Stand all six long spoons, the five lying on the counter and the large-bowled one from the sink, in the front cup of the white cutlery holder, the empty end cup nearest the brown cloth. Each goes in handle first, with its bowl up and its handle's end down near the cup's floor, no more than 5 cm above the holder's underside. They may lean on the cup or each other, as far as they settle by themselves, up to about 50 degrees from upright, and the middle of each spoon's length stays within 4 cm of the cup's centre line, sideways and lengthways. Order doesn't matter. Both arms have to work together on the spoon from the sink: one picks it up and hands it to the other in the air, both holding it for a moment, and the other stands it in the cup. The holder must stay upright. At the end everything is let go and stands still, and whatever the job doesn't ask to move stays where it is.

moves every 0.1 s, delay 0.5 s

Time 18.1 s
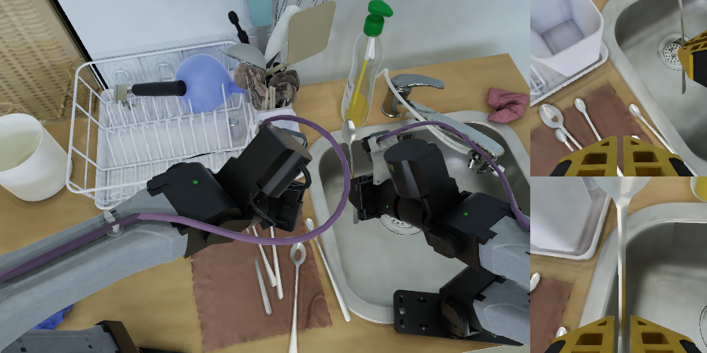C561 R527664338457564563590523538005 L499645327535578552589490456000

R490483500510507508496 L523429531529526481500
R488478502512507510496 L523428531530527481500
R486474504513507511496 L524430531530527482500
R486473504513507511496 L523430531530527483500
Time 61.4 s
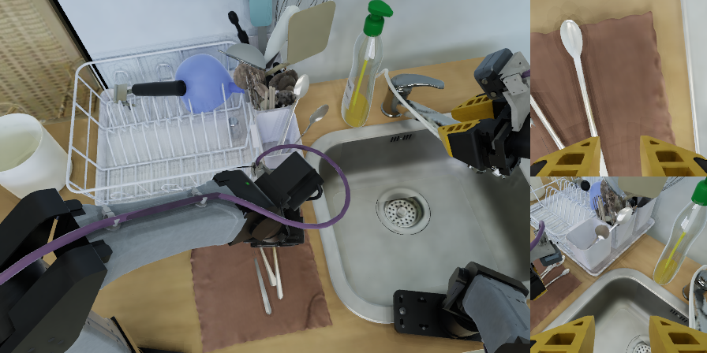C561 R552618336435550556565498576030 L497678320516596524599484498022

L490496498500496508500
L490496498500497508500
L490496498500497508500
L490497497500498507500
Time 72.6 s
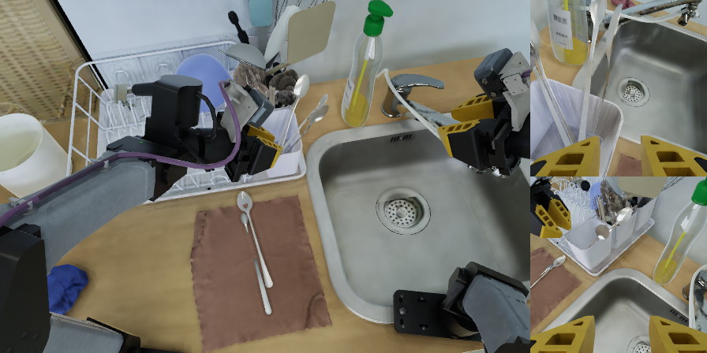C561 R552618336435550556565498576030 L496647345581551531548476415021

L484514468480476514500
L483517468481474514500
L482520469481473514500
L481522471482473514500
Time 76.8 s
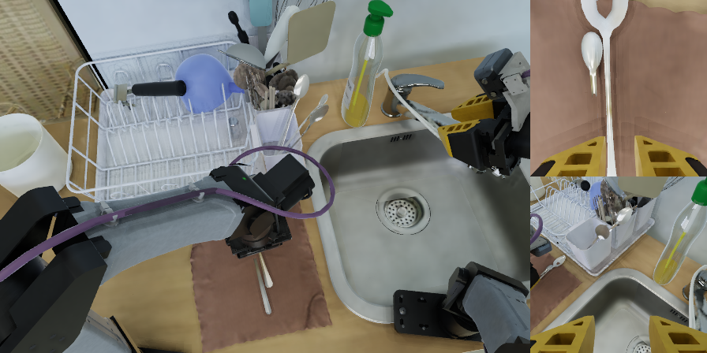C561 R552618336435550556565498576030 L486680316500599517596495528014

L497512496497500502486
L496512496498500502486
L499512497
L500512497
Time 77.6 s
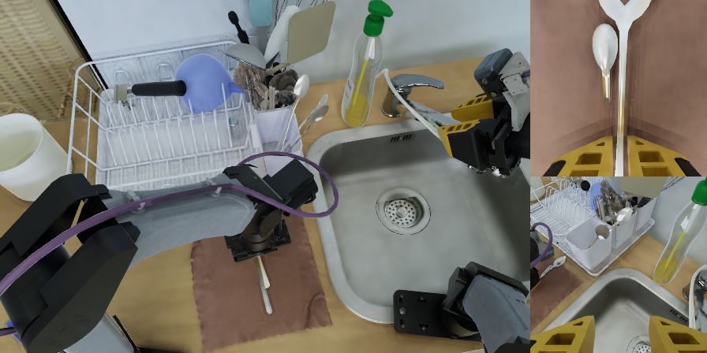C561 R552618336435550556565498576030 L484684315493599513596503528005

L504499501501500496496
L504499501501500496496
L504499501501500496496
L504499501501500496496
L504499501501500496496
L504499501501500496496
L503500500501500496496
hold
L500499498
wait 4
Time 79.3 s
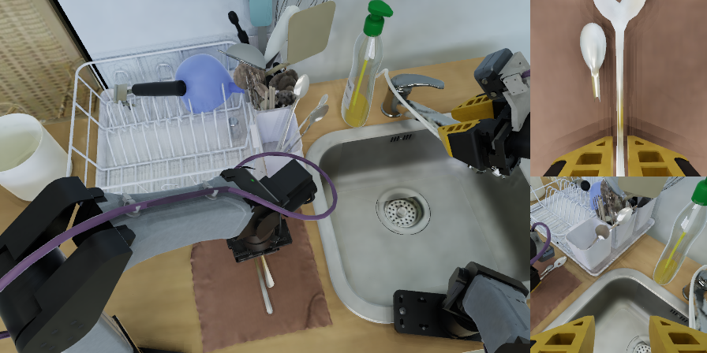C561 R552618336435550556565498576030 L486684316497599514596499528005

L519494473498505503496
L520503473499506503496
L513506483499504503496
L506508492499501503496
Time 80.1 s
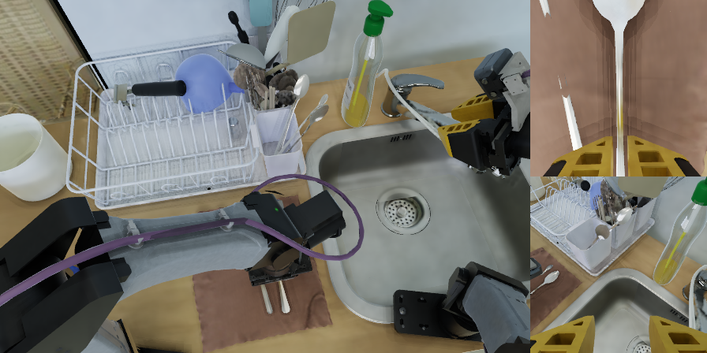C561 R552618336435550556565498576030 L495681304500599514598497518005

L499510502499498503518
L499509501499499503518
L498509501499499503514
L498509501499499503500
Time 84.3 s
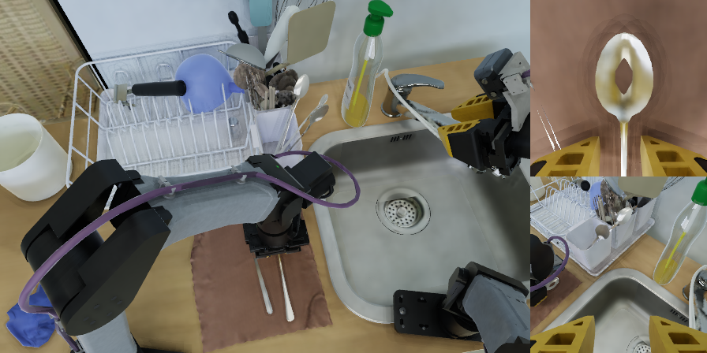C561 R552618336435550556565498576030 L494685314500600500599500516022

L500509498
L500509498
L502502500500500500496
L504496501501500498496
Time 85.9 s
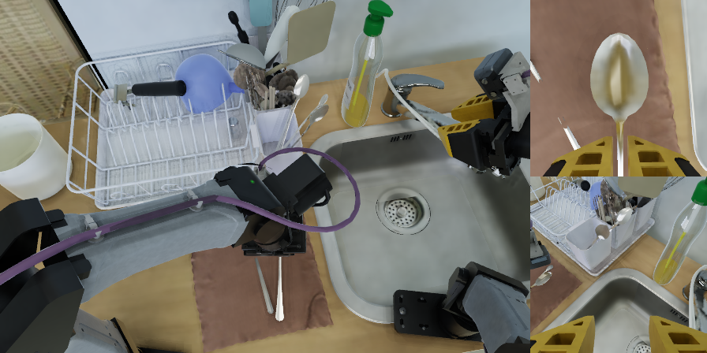C561 R552618336435550556565498576030 L496670314515597520599486490005

L514440539527519488496
L517434539527521486496
L521428540528522485496
L521436530523517486496
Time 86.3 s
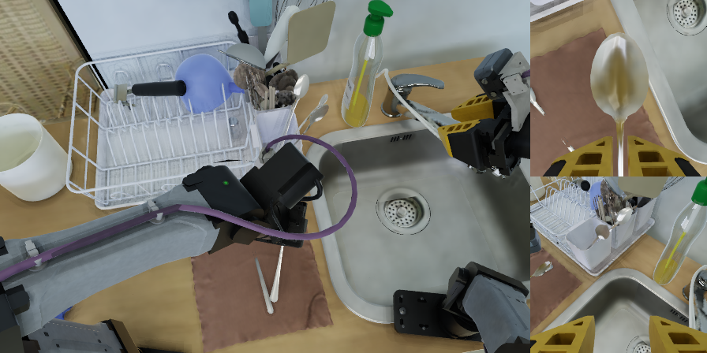C561 R552618336435550556565498576030 L499661318527591532594482470005

L522432530524518485496
L522430531525519484496
L521424537527521483496
L520432529524516485496
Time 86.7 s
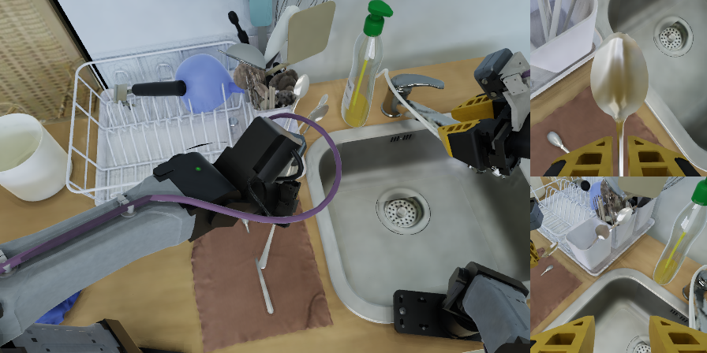C561 R552618336435550556565498576030 L498653328537584541587485453005

L521433527524518486496
L521436526524520486496
L521432531526521485496
L520430533528522485496
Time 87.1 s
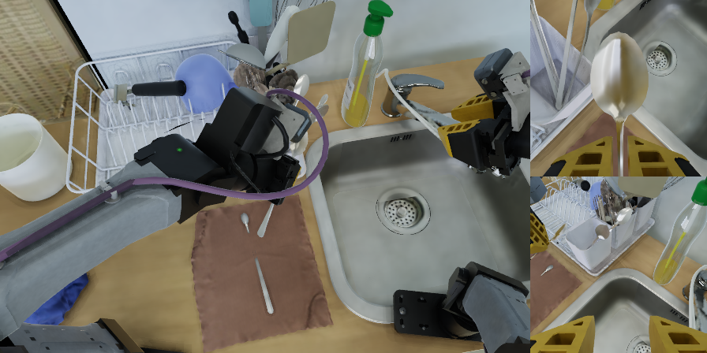C561 R552618336435550556565498576030 L501642338551573545576487436005

L522429529528524485496
L522428526529525485496
L519439517524519488496
L515451507519513490496
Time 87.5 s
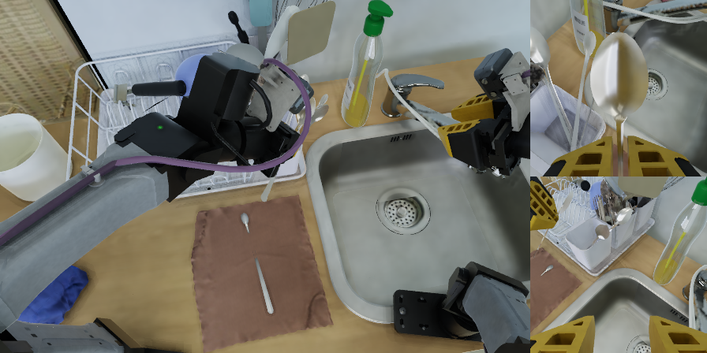C561 R552618336435550556565498576030 L503633344562563546566490425005

L512461500514509492496
L510465500511506493496
L509467502510504494496
L508467503510503494496
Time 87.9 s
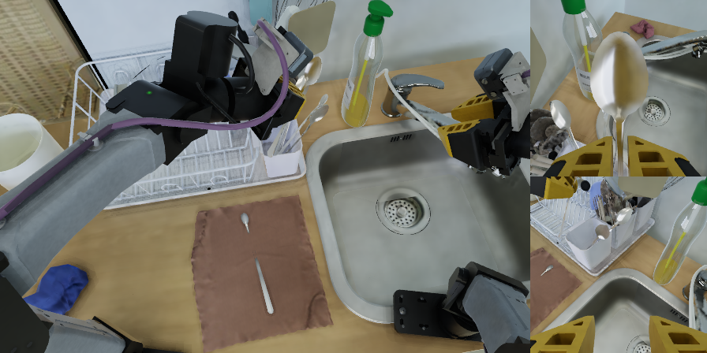C561 R552618336435550556565498576030 L506622354576549543551498414005

L507471503509502494496
L504480502506502496496
L502490500503501498496
L500494499
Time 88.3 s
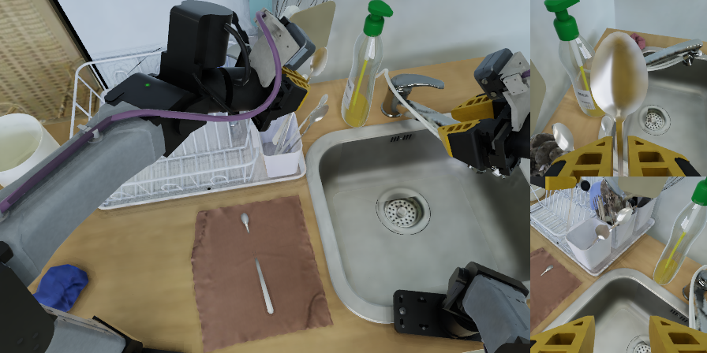C561 R552618336435550556565498576030 L508619355580544540544502410005

L500497499
hold
hold
L498513506
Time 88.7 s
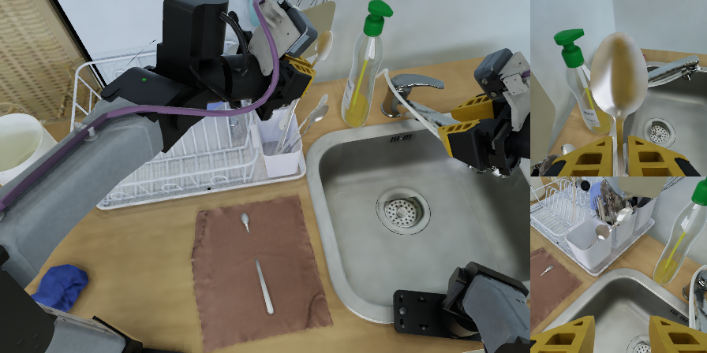C561 R552618336435550556565498576030 L509612356583537542542507410005

L497526512
L497535514
L496553513497499502496
L497564509495499503496
L498558505496500502496
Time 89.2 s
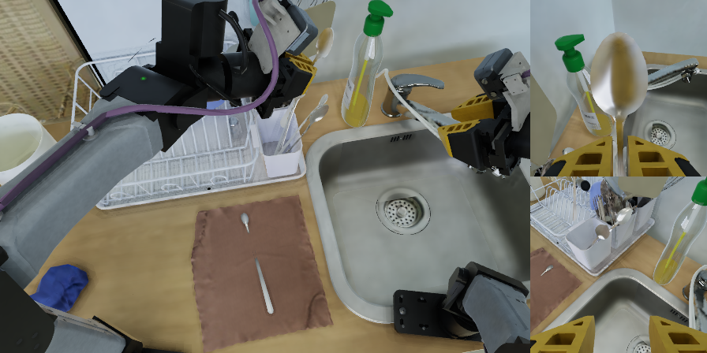C561 R552618336435550556565498576030 L510611356583536542542507410005

L496555501497500502496
L493553497
L493545496
L493543496
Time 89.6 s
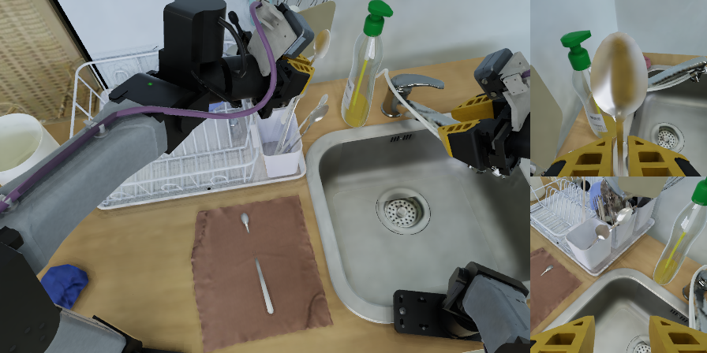C561 R552618336435550556565498576030 L509617359584534543542509410005

L493540496
L493539495
L493539495497499501496
L494530496497499501518
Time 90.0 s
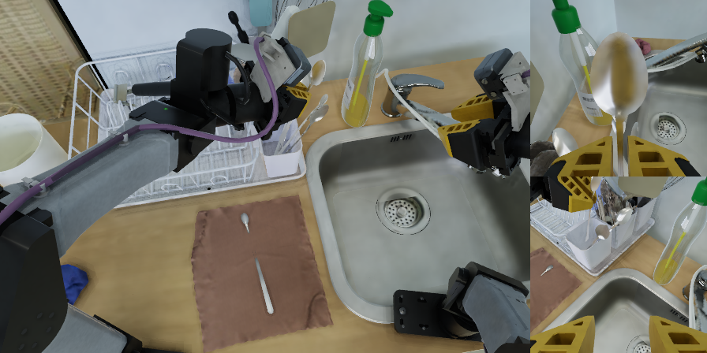C561 R552618336435550556565498576030 L508632359583536542542508410005

L495525496497500501518
L496523496496500502513
L496524496495500502500
L495525496494499503500
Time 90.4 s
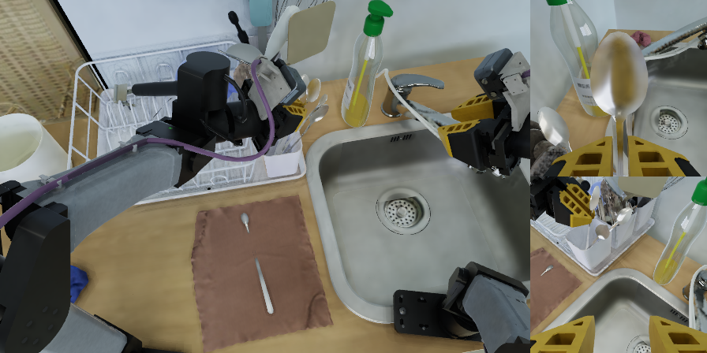C561 R552618336435550556565498576030 L507638358583535543542509410005

L495526495494499503500
L488520486491492503500
L482508479489485503500
L479501471489479503500
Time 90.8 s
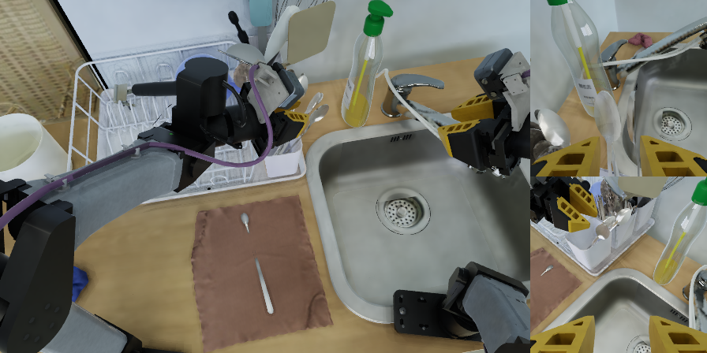C561 R552618336435550556565498576030 L507638358584533543542511410021

L479493466490475502500
L480503464488473502500
L477519466485471504500
L474529474483469504500
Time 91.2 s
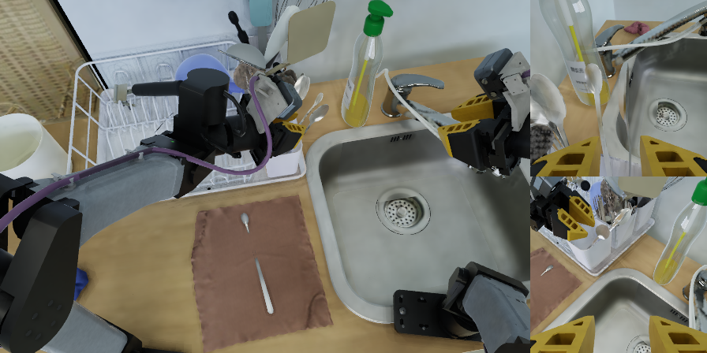C561 R552618336435550556565498576030 L505646356582538543544506410021

L472531478483468504500
L472529483485467504500
L471528486486467504500
L471527489486467503500
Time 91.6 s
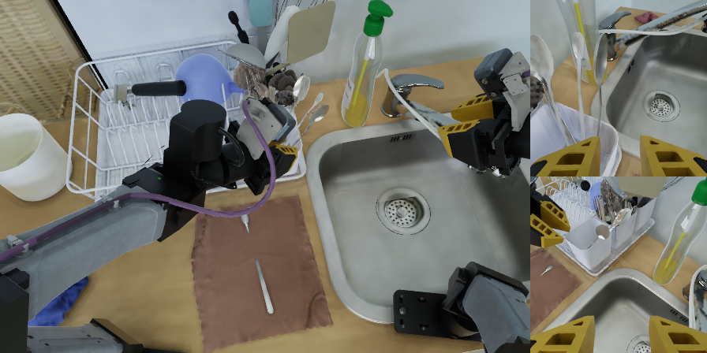C561 R552618336435550556565498576030 L501645344573543553558501419021

L469527491487467503500
L470527491487467503500
L471528491487468504500
L471531490486468505500
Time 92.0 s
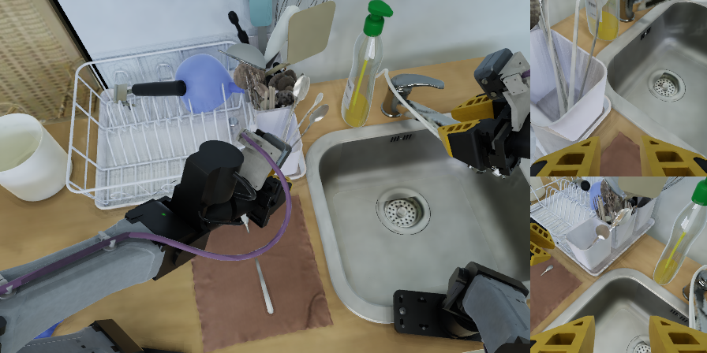C561 R552618336435550556565498576030 L496655335555556562578492438021

L471531490486468506500
L474525491487469506500
L478517494489471505500
L484506498493476503500
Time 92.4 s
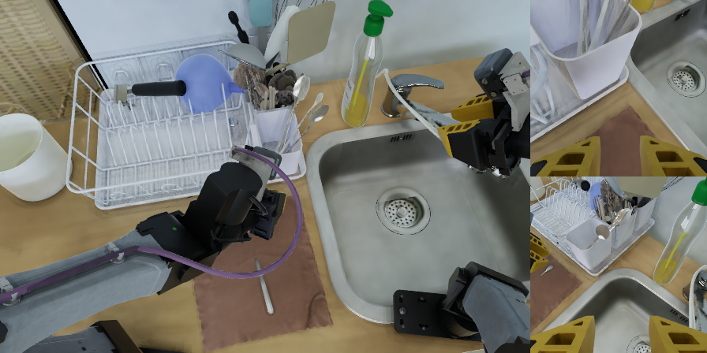C561 R552618336435550556565498576030 L492661332540563566590487458021

L486503499495478503500
L486503498495480504500
L487504497495481505500
L487502497496484505500
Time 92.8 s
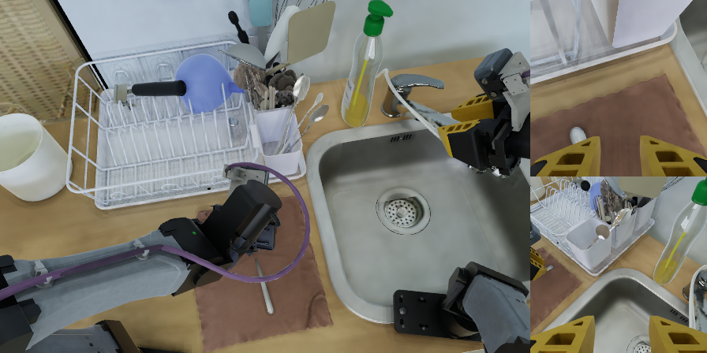C561 R552618336435550556565498576030 L486674328519577562598487487021

L488502497496483506500
L488502498495483506500
L489502498495482507500
L488500498496485507500
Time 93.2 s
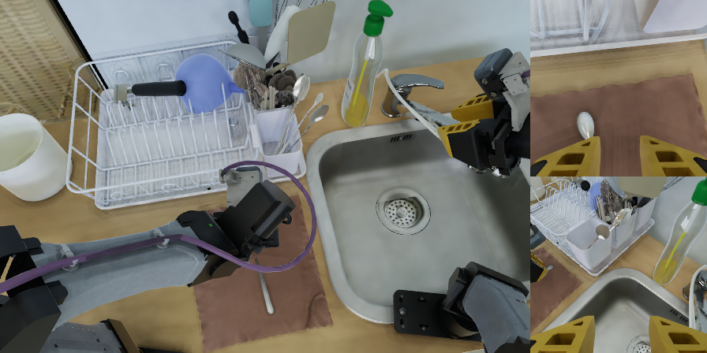C561 R552618336435550556565498576030 L485676327510580559599486502021

L487497497498489507500
L487495497500492507500
L488494498501495507500
L490493499502496506500
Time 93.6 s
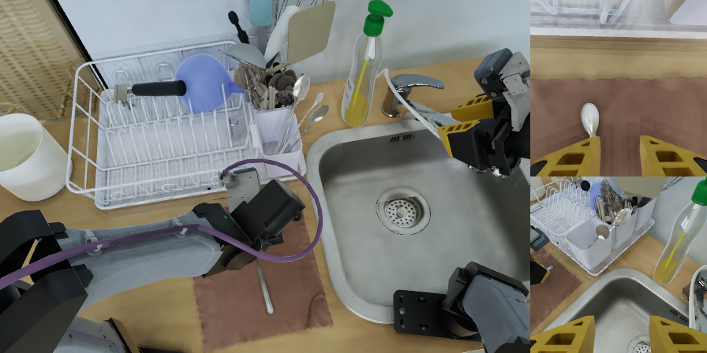C561 R552618336435550556565498576030 L484679327502584554598487516021

L491493500502496506500
L491494499501497506500
L492495499501498505500
L493498498500499504500
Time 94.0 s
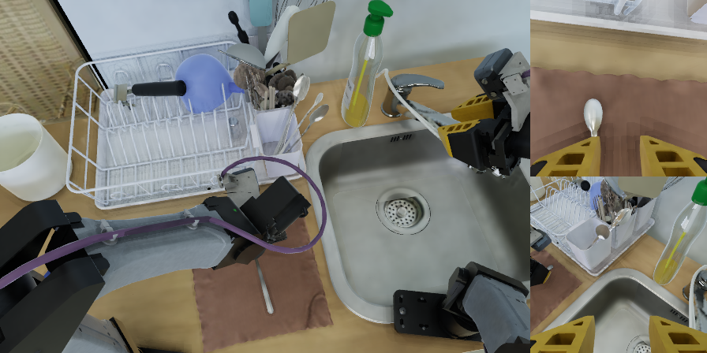C561 R552618336435550556565498576030 L484681326498586551596488524021

L495500498
L498500499
hold
hold
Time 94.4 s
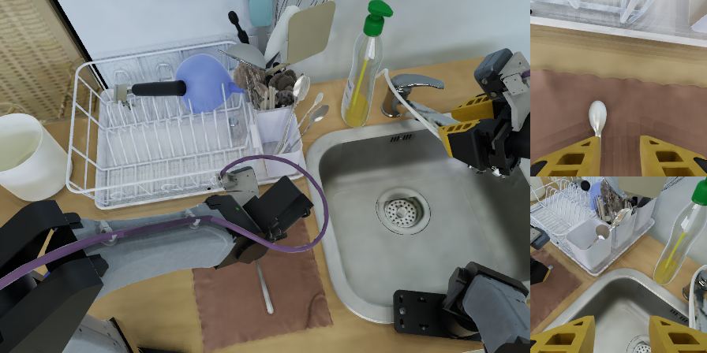C561 R552618336435550556565498576030 L483679327494585552596490527021

hold
L499507499498501502500
L498514497496501504500
L496518496495501506500
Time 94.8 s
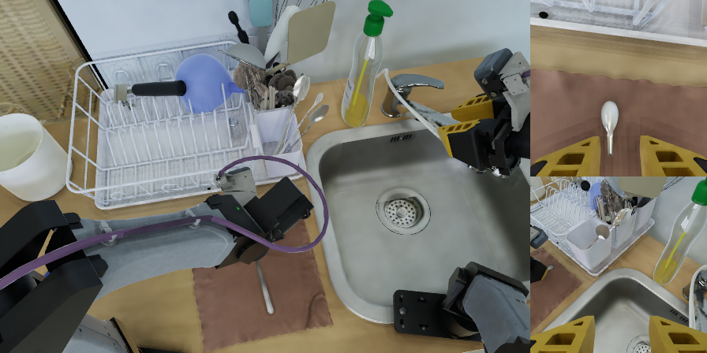C561 R552618336435550556565498576030 L481679326491585552596493528021

L496519496495501506500
L496516496496501505500
L497514496496501504500
L498512497497501504500
L498510497497501503479
L498510496497501502479
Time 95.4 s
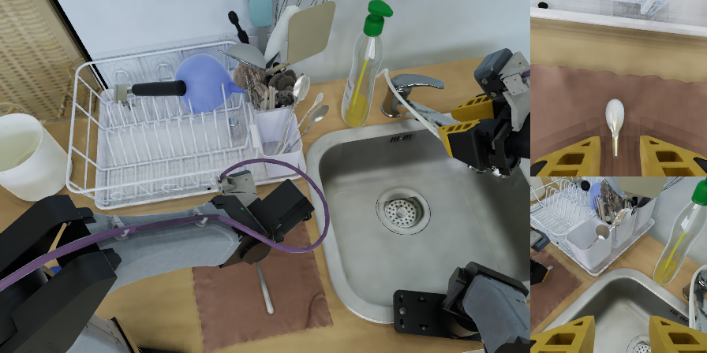C561 R552618336435550556565498576030 L480682325488586549596498528021

L496510495496501502493
L495510495496501502500
L495510495496501502500
L496510495497500502500
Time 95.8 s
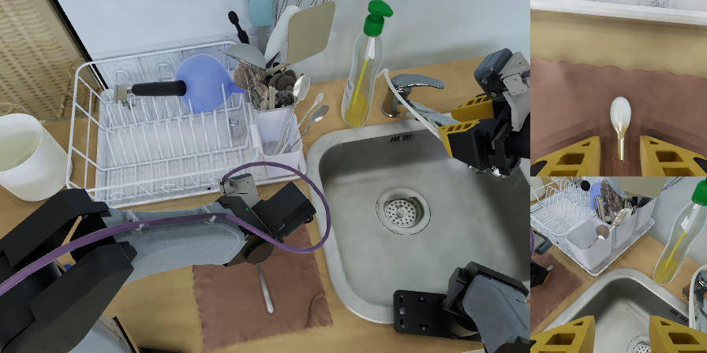C561 R552618336435550556565498576030 L480684325486586548596501527007

L498503497498501500496
L501496498500501498496
L500496499
L500497498
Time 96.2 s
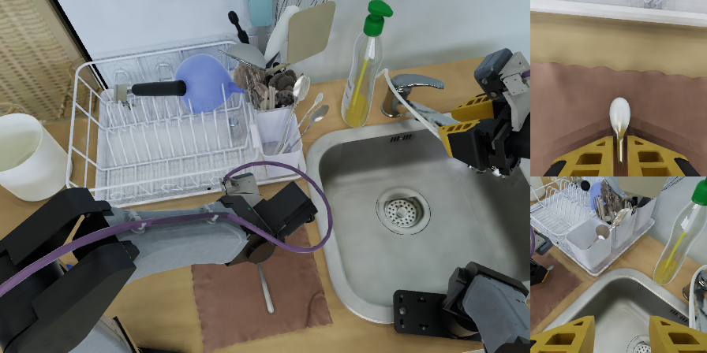C561 R552618336435550556565498576030 L480684325486586548596501527005

L500497498
L500497498
L500497499
L500497498
L500497498
L500497498
L500497499
L500497500
L501498501
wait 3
L501489502506504497496
